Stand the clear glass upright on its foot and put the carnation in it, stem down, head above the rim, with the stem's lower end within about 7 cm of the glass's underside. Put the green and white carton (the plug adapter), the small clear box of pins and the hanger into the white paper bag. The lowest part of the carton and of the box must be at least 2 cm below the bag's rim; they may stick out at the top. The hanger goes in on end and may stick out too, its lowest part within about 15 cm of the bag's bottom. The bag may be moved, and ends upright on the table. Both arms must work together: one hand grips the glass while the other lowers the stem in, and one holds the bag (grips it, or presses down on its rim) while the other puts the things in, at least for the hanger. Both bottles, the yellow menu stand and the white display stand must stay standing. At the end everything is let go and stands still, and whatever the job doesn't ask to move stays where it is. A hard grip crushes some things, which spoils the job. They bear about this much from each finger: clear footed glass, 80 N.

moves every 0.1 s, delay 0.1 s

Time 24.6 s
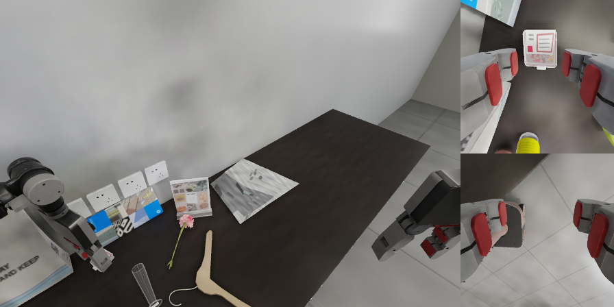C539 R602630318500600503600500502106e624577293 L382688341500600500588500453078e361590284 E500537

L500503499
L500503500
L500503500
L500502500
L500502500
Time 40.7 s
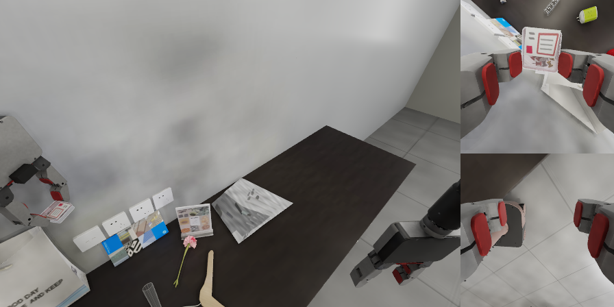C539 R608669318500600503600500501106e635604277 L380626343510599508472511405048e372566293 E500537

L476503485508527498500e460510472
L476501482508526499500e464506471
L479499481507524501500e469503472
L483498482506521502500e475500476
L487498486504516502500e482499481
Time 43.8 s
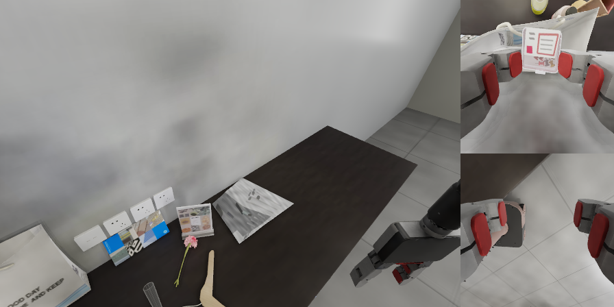C539 R608669318500600503600500501106e635604277 L333641317497600504423500436048e341568261 E500537

L500510500
L500509500
L500509500
L500510500
L500510500
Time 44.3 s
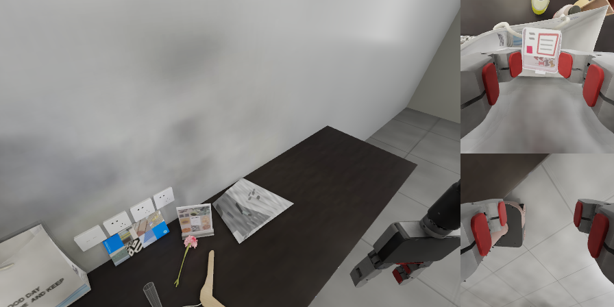C539 R608669318500600503600500501106e635604277 L333646316497600504423500436048e341570260 E500537

L500509500
L500509500
L500509500
L500508500
L500508500
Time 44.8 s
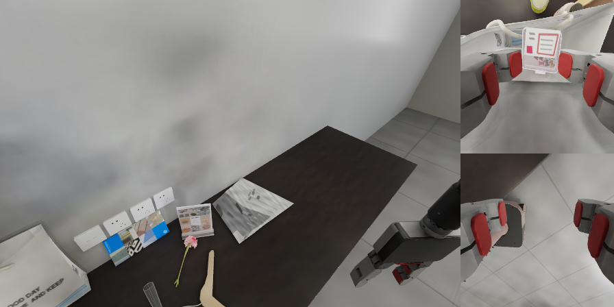C539 R608669318500600503600500501106e635604277 L333651316497600504424500435048e341573259 E500537

L500509500
L500509500
L501509500
L500510500
L500510500
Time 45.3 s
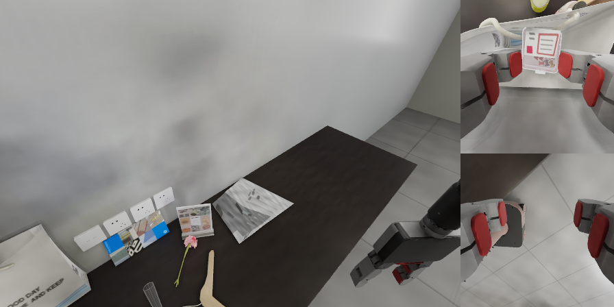C539 R608669318500600503600500501106e635604277 L333656316497600504424500435048e341576258 E500537

L500509499
L500509499
L500509500
L500510500
L500508500
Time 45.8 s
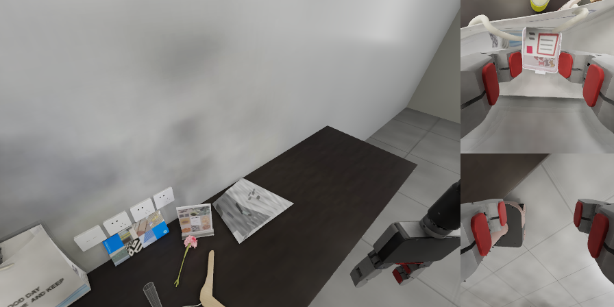C539 R608669318500600503600500501106e635604277 L333661316497600504424500435048e341579257 E500537

L500508500
L500509501
L500509500
L500509500
L500509501
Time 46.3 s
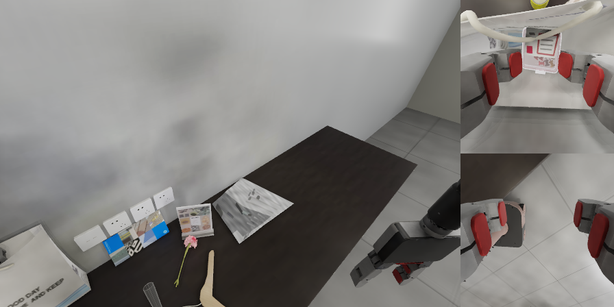C539 R608669318500600503600500501106e635604277 L333665316497600504424500435048e342581256 E500537

L500509500
L500509500
L500510500
L500510500
L500509500
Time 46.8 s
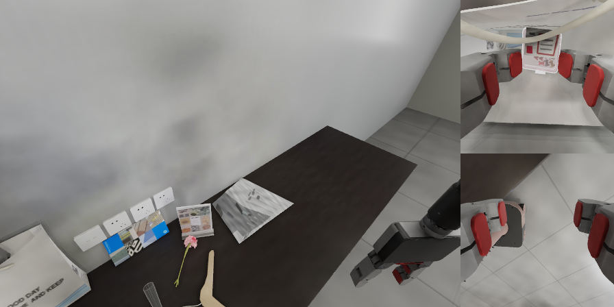C539 R608669318500600503600500501106e635604277 L333670317497600504424500435048e343584256 E500537

L500508500
L500508501
L500509501
L500510500
L499510500
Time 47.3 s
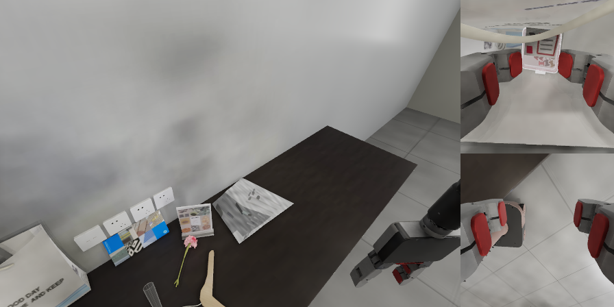C539 R608669318500600503600500501106e635604277 L333675317497600505424501435048e343586255 E500537

L499509500
L500509500
L500509500
L500509500
L500509501
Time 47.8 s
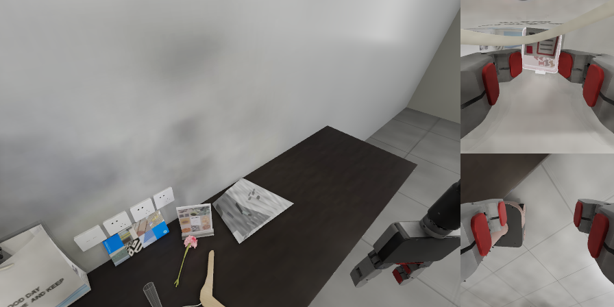C539 R608669318500600503600500501106e635604277 L332680317497600505424501435048e344588255 E500537

L500510500
L500509500
L500506500
L500503500
L500503500
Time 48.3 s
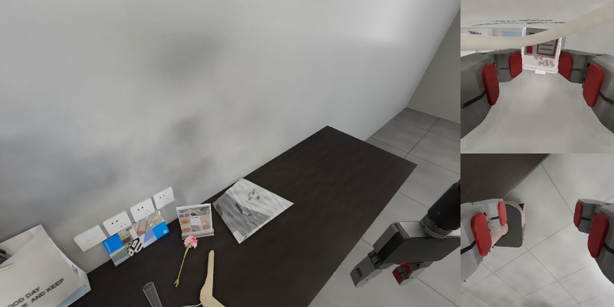C539 R608669318500600503600500501106e635604277 L332683317497600505424501435048e345590255 E500537

L500503500
L500503500
L500503500
L500503500
L500503500
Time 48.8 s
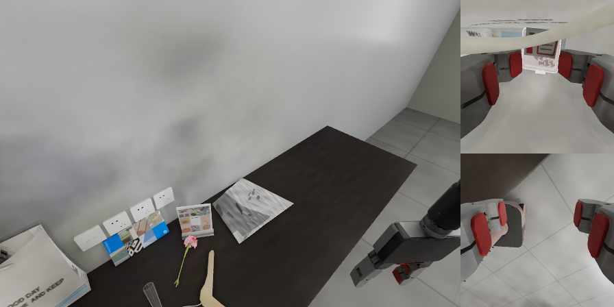C539 R608669318500600503600500501106e635604277 L332685317497600505424501435048e345590254 E500537

L500503500
L500503500
L500503500
L500503501
L500503500
